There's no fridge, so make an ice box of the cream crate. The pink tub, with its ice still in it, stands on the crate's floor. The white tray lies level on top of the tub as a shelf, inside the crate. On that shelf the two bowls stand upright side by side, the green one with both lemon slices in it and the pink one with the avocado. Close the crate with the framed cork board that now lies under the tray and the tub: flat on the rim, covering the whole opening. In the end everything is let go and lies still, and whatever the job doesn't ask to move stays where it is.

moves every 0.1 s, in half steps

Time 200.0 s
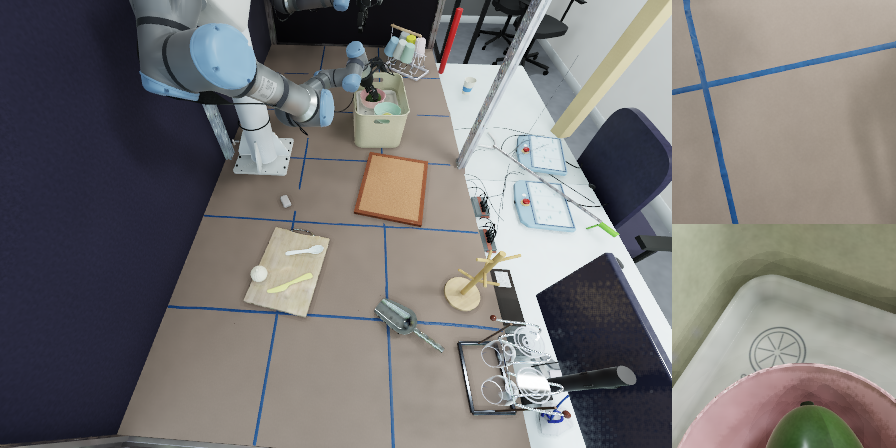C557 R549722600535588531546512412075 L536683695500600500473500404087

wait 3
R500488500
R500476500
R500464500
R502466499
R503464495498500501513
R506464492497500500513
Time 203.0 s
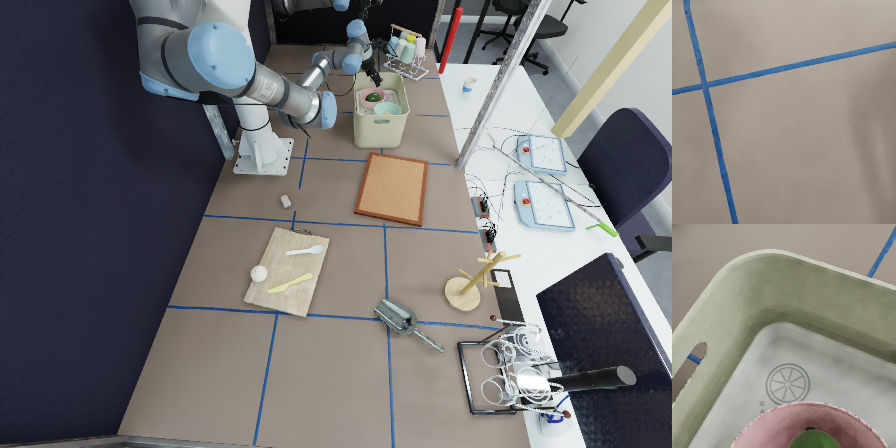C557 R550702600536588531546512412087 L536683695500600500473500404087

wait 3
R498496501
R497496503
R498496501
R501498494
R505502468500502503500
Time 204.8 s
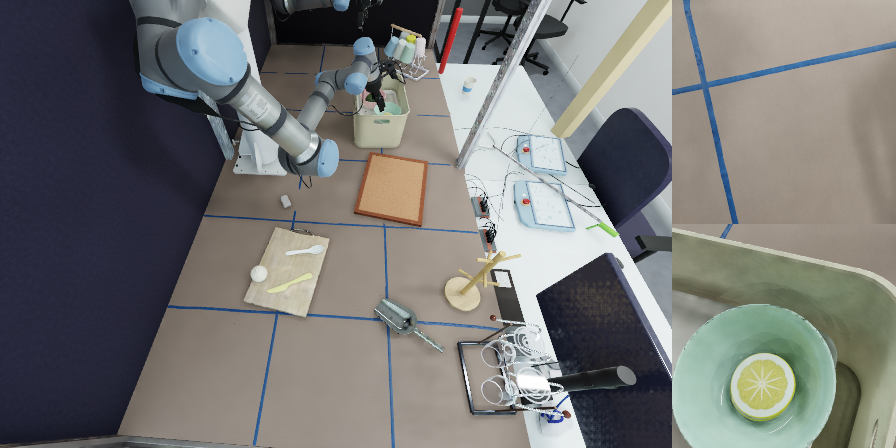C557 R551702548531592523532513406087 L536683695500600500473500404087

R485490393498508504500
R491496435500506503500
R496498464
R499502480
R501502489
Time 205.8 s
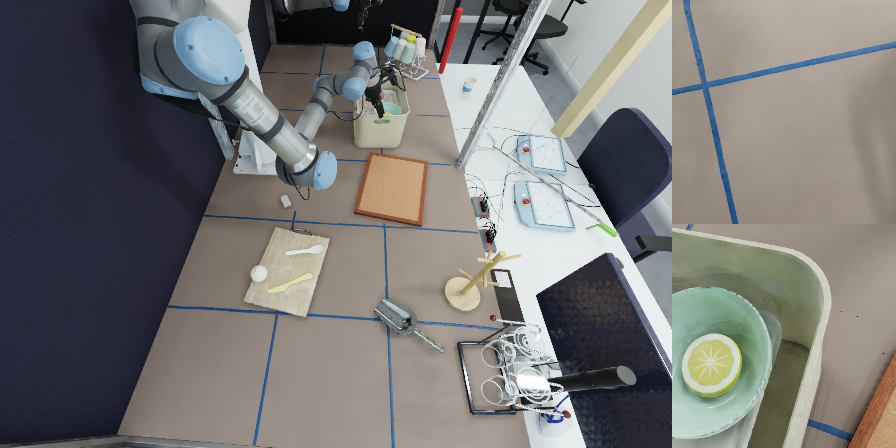C557 R549701537530593522529513405087 L536683695500600500473500404087

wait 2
R508518475497502503500
R529562401492512509500
R557620290487526521500
R553612303487524519500
R563650202484538528500
R545614263488530523500
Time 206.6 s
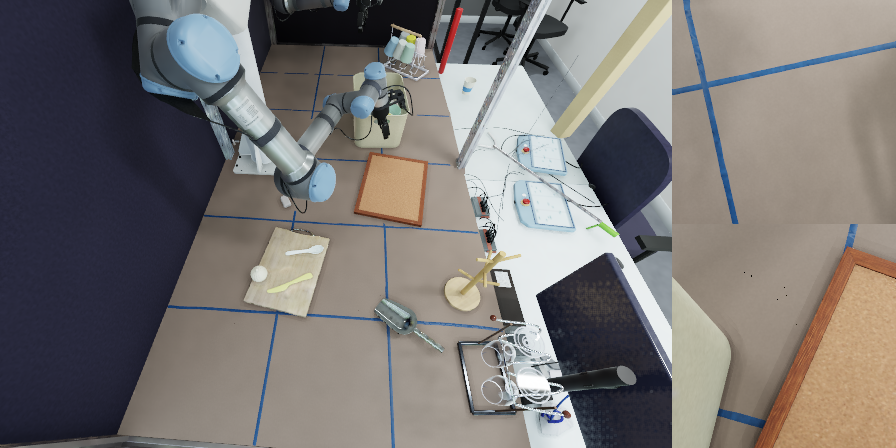C557 R556716512523596513517509402087 L536683695500600500473500404087

R543640172486542530500
R528606241491534523500
R517576304493526516500
R507590238492536522500
R501568297494528518500
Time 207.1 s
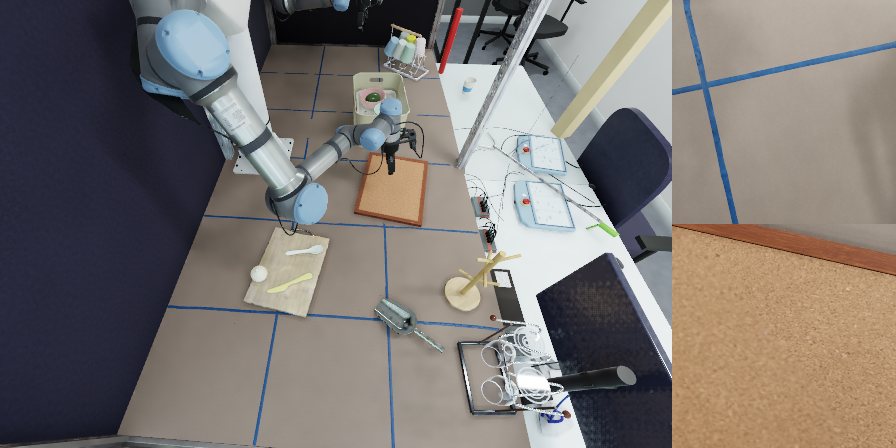C557 R560731473513599505499505400087 L536683695500600500473500404087

R489584216493540524500
R487564280495532519500
R475564253497536521500
R473552289497532518500
R477536343499524514500
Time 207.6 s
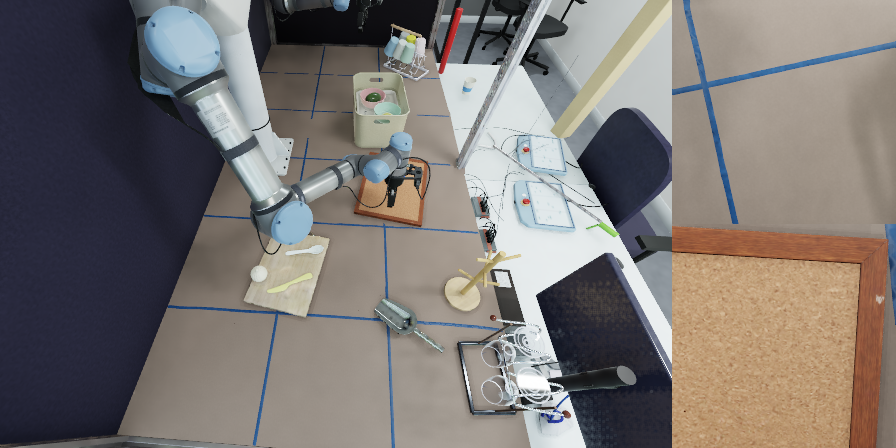C557 R558742438503600500481501402087 L536683695500600500473500404087

R483524397499516508500
R490512444499508506500
R496506473
R498502488
R499502496
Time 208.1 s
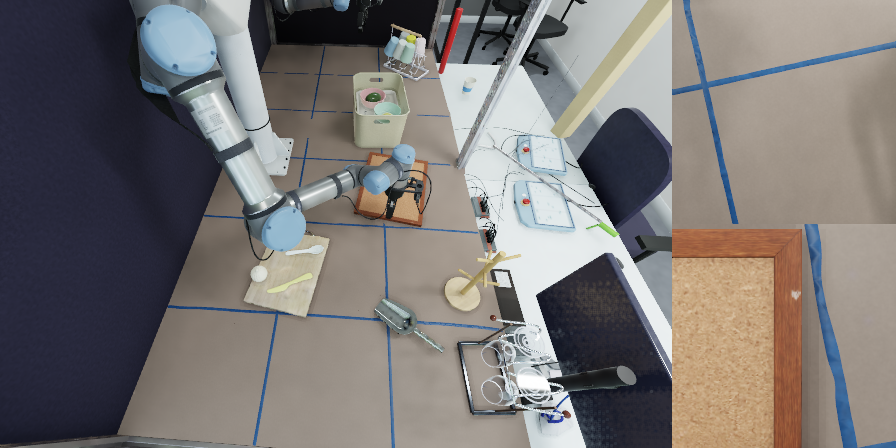C557 R557744428500600500476500403087 L536683695500600500473500404087

hold
hold
hold
hold
R500510500499500498485
R500520500499500498485
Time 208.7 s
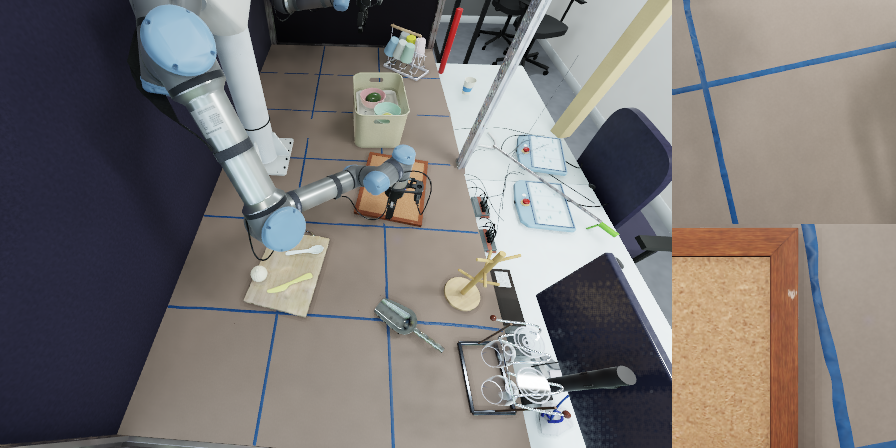C557 R557744427500600500476500403087 L536683695500600500473500404087

R500522500499500498485
R498528504
R497530503500500500481
R498532504500500500487
R498530504500500500479
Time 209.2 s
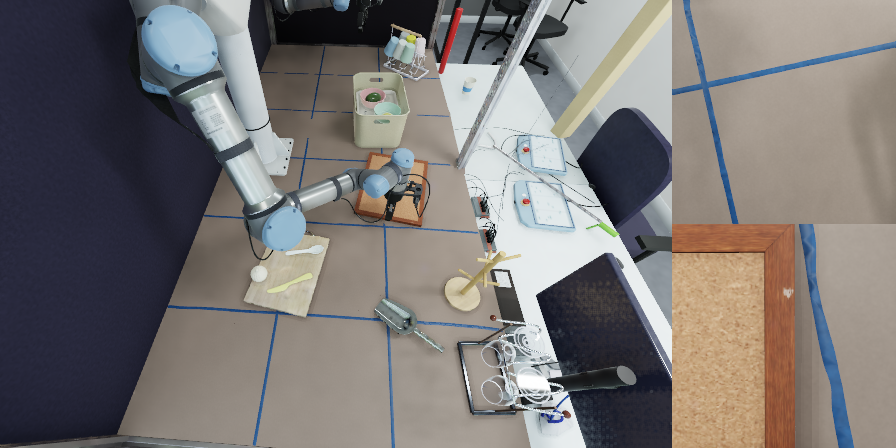C557 R556748427500600499476499403067 L536683695500600500473500404087

R498528504502500499479
R499526506502500499488
R499524506502500499492
R499520506
R499518506
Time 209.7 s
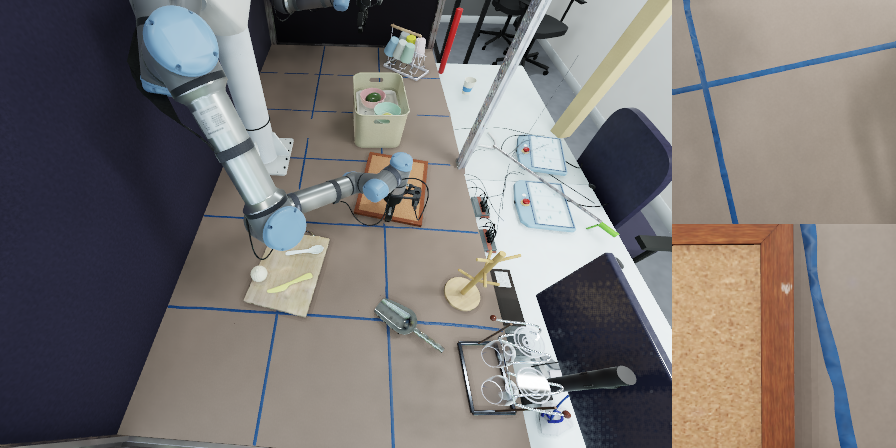C557 R556752427500600500475500403051 L536683695500600500473500404087

R499516506
R501516507
R501514507
R501514507
R501512507
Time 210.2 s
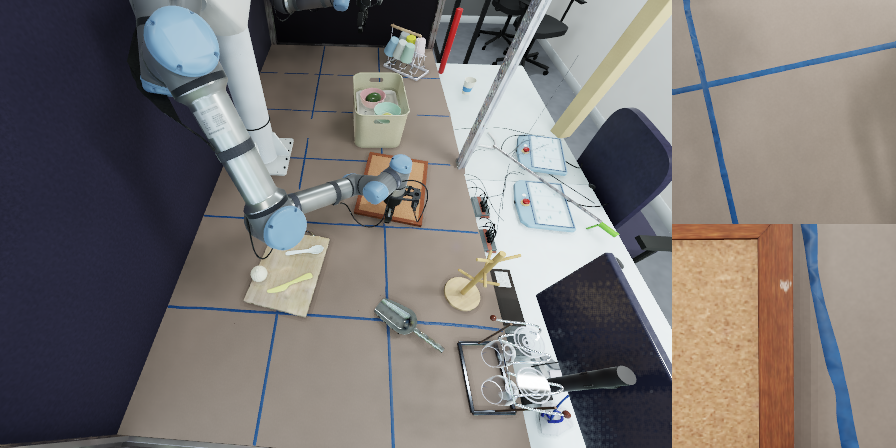C557 R556754427500600500475500403051 L536683695500600500473500404087

R501510507
R499508506
R499508506
R499508506
R501508507
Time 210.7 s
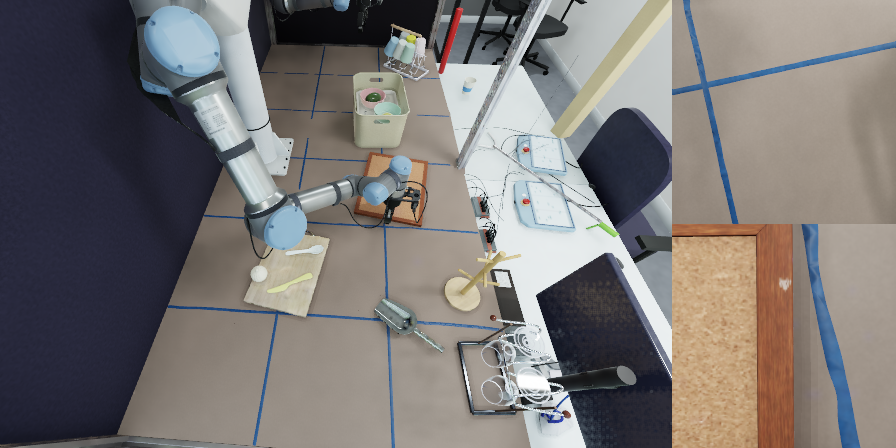C557 R556755427500600500475500403051 L536683695500600500473500404087

R501508507
R501506507
R501506507
R501506507
R501508507
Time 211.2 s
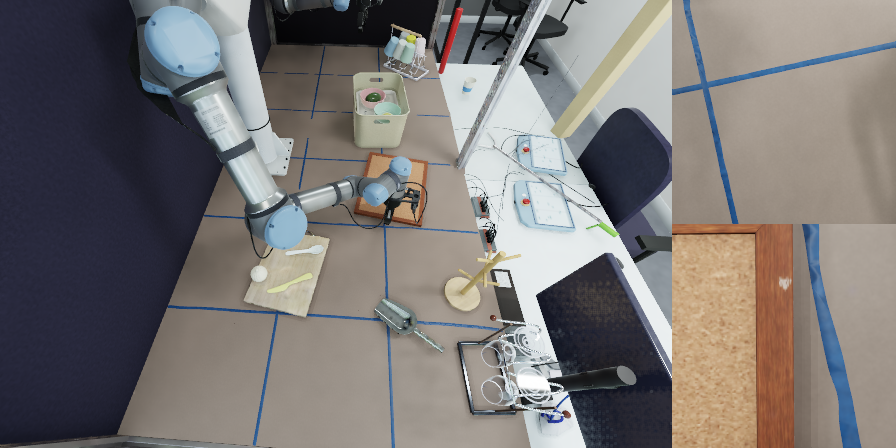C557 R556756427500600500475500403051 L536683695500600500473500404087

R499508508
R498508507
R498506507
R498506507
R497506505
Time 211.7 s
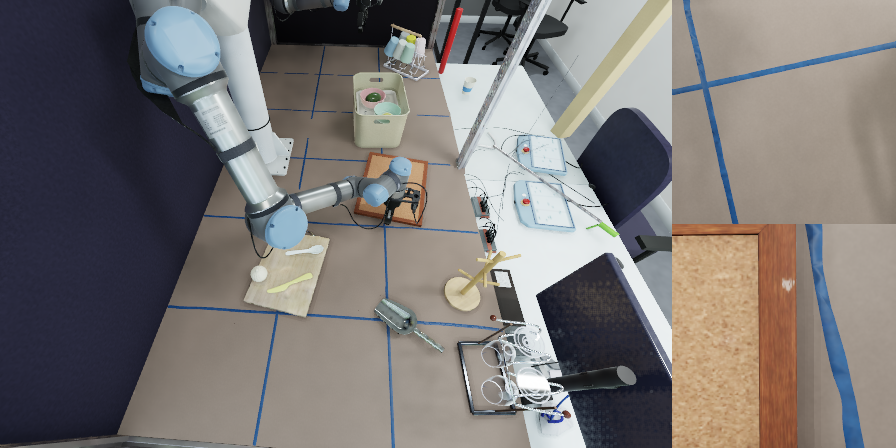C557 R557757427500600500475500403051 L536683695500600500473500404087

R497506505
R497506505
R500500500
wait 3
R497500500
R495502497
R494502492
R492502491
R491502486
R493502485
R492502475
R490502466
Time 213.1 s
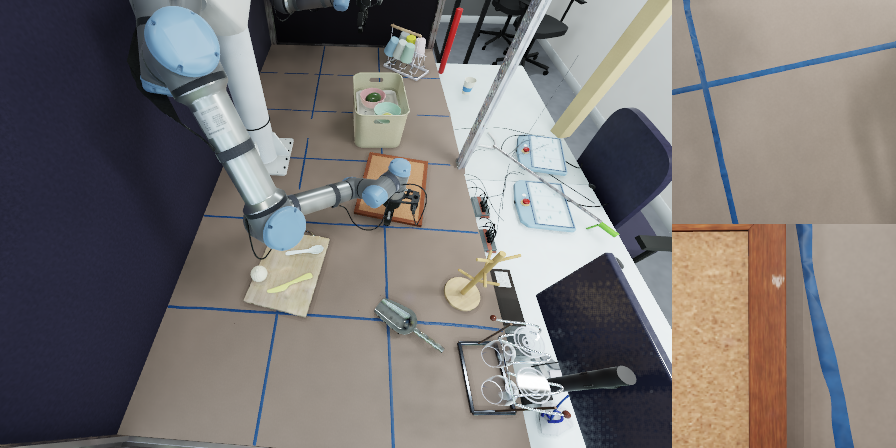C557 R556757425500600500476500403051 L536683695500600500473500404087

R488502458
R489502462
R488502461
R488502458
R486502455
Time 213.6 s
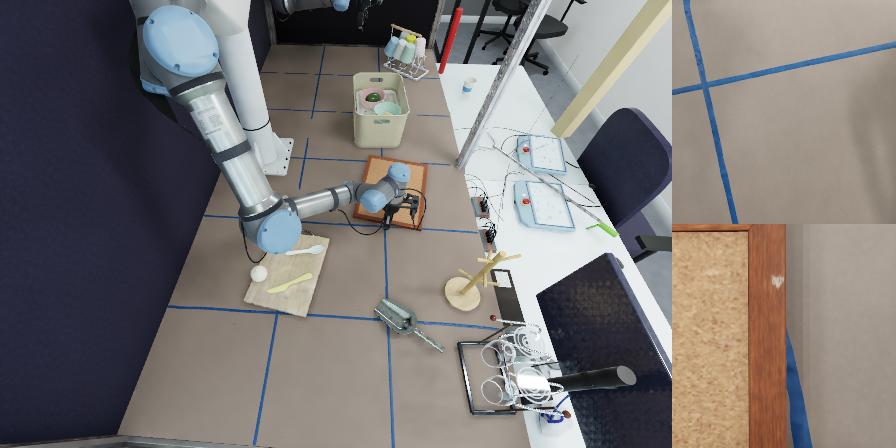C557 R555757420500600500476500403051 L536683695500600500473500404087

R500500500
R500500500
R504500507
R502500509
R501500507
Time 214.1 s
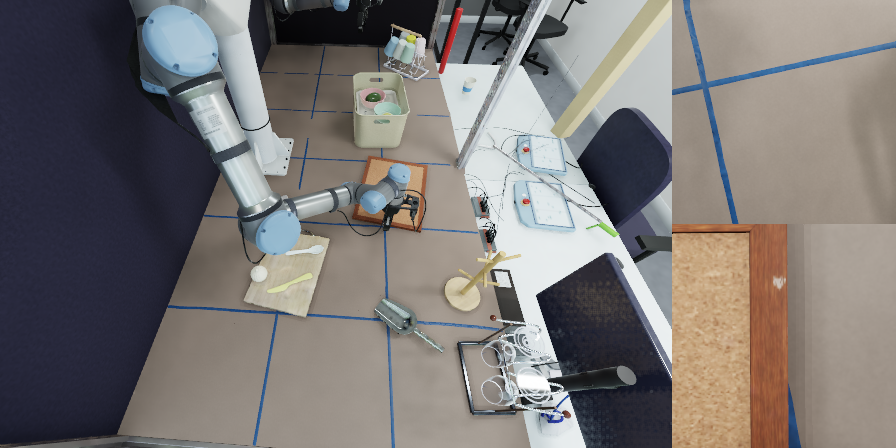C557 R554757419500600500475500403051 L536683695500600500473500404087

R499500506
R499500506
R497500497
R497500490
R494500484
R492500478
R494500474
R494500471
R494500474
R495500475
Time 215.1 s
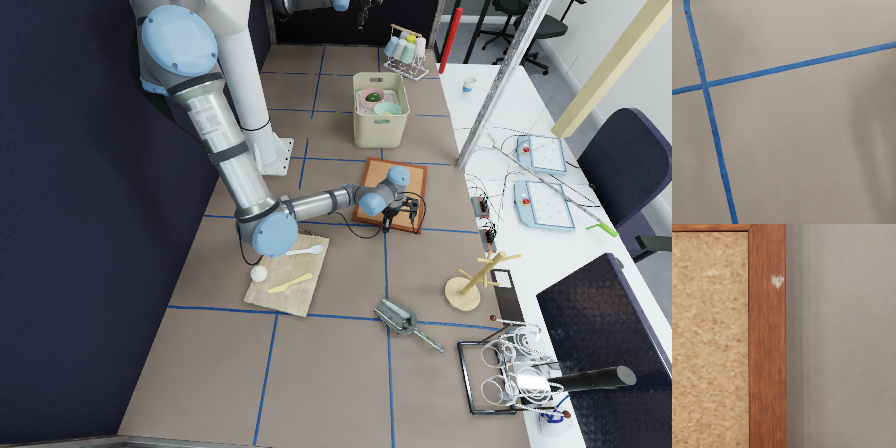C557 R554757416500600500476500403051 L536683695500600500473500404087

R495500475
R494500477
R495500478
R496500480
R496500480
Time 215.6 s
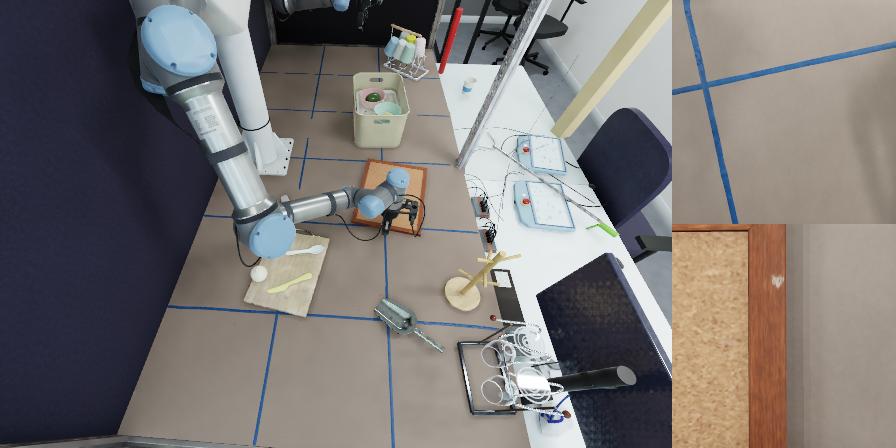C557 R553757413500600500476500403051 L536683695500600500473500404087

R496500483
R496500483
R497500484
R497500484
R497500487
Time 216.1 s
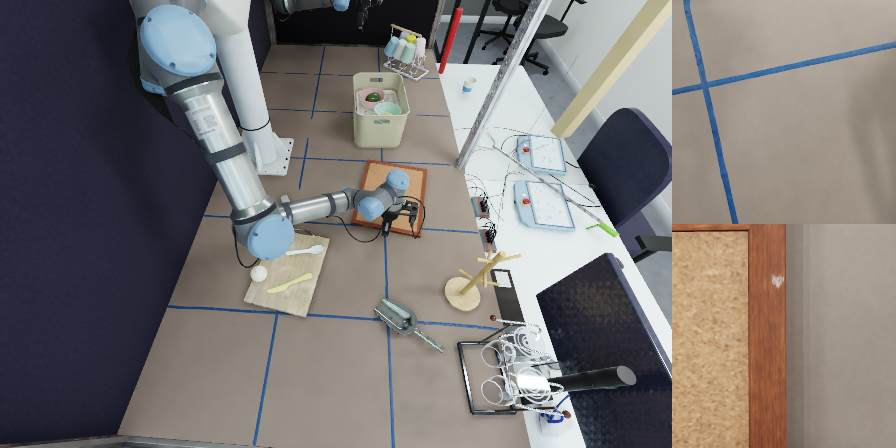C557 R552757412500600500476500403051 L536683695500600500473500404087

R497500487
R497500487
R497500487
R497500487
R497500487
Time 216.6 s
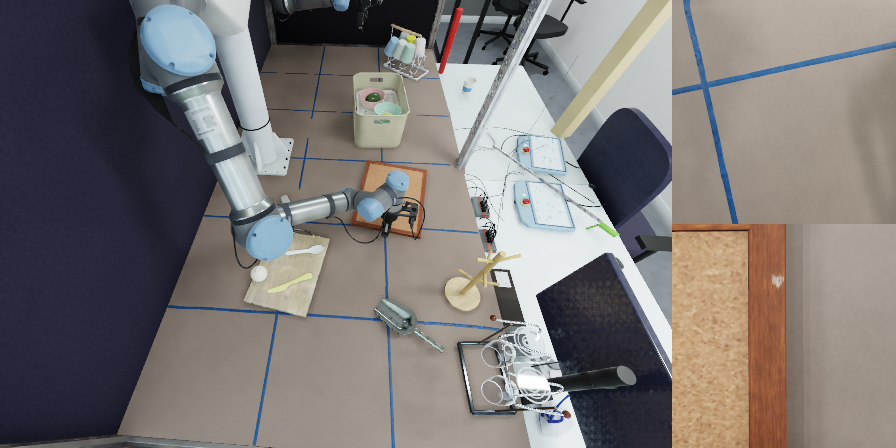C557 R552757411500600500476500403051 L536683695500600500473500404087

R497500487
R497500487
R497500487
R498500488
R500500490
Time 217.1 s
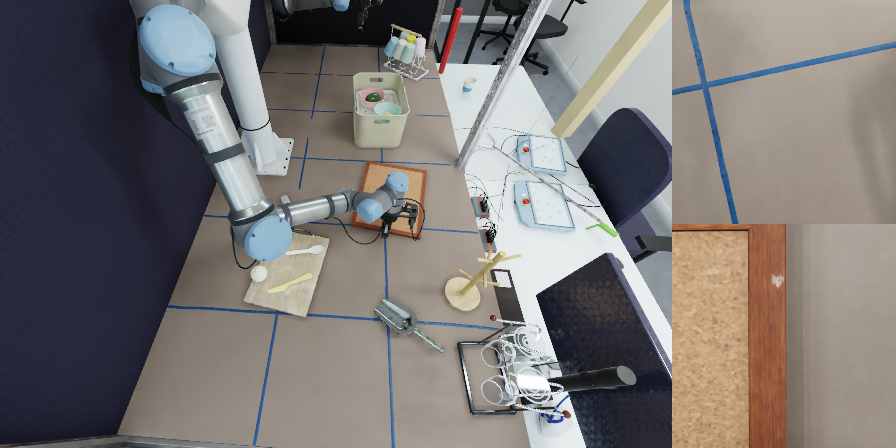C557 R552757410500600500476500403051 L536683695500600500473500404087

R499500493
R499500493
R499500493
R499500493
R499500496
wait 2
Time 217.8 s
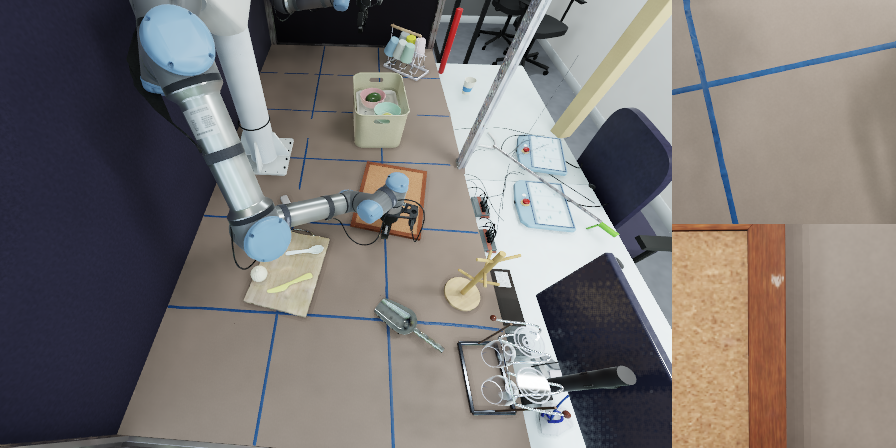C557 R552757409500600500475500403051 L536683695500600500473500404087

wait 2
R502496506
R502492512
R503482510
R505470512
R510460512
R514456514504498499500
R523458515506498498507
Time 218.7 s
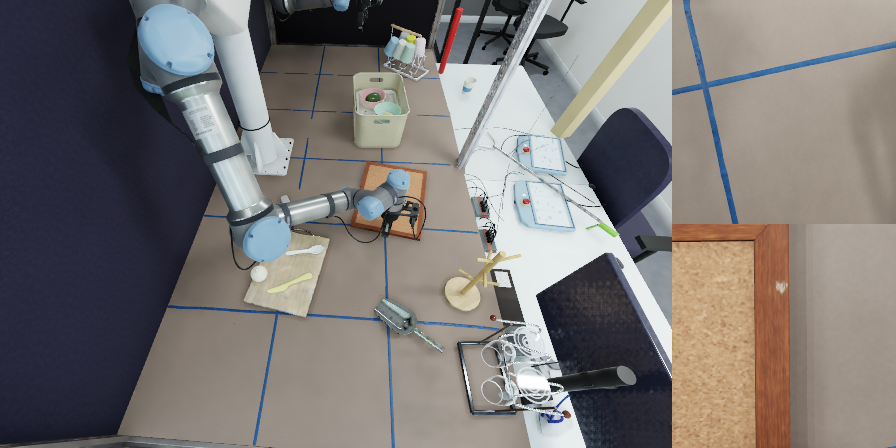C557 R552753409500600500475500403051 L536683695500600500473500404087

R531462516506498498507
R538470518507500496513
R542476520509500498513
R536484515507500499508
R534486516507500499512
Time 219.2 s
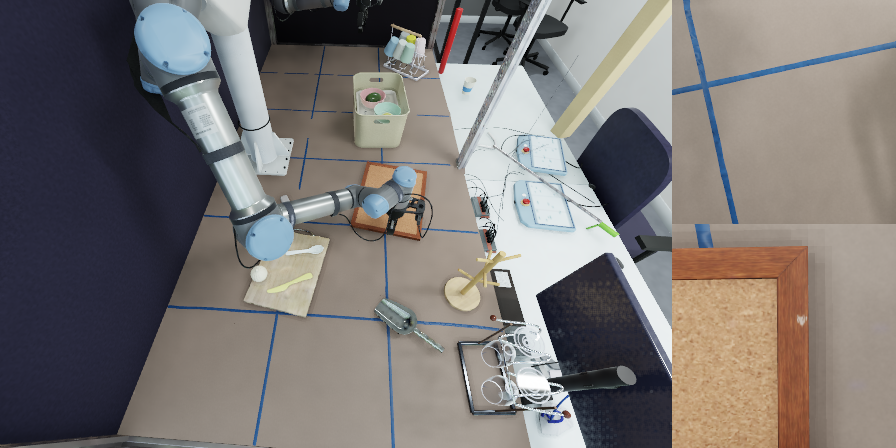C557 R557749410501600503475503403063 L536683695500600500473500404087

R533488515506498498508
R531490516506498498506
R531492516506498498512
R530492514506500498508
R530492514506500498506
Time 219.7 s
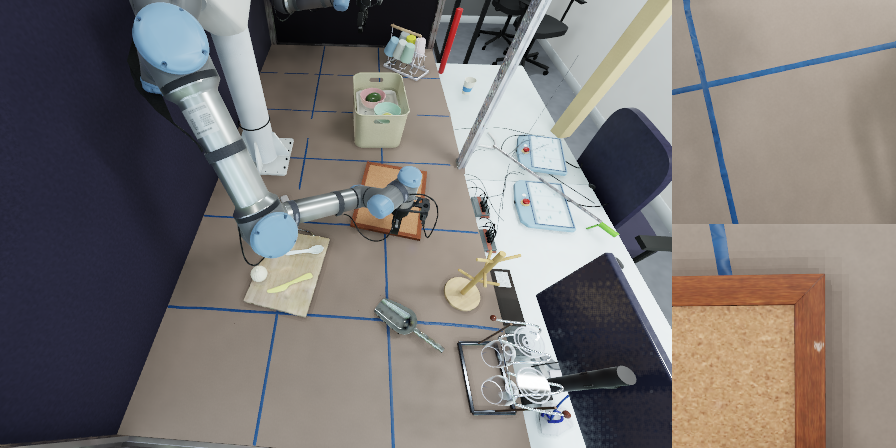C557 R561748412502600506476506403072 L536683695500600500473500404087

R527492514506500498506
R526492512506500498508
R523492512504500499506
R520492512504498499506
R520494512504498499506
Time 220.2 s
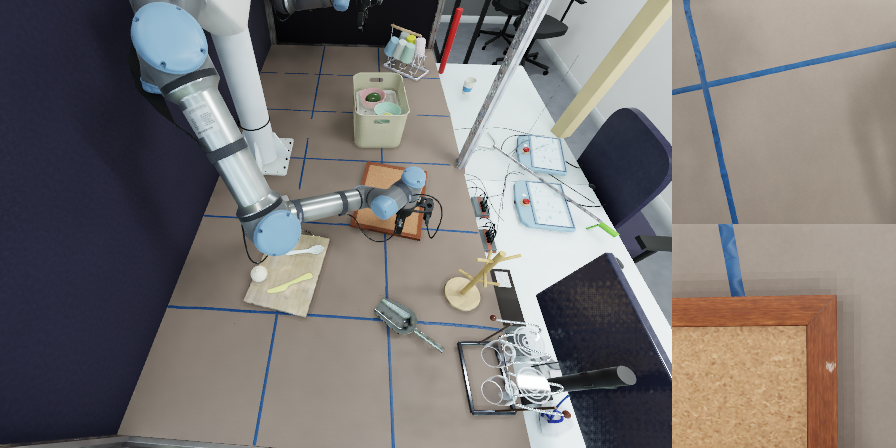C557 R564748412502600508475509403081 L536683695500600500473500404087

R517494512
R517494512
R515494511
R513494510502500499506
R513494510502500499506
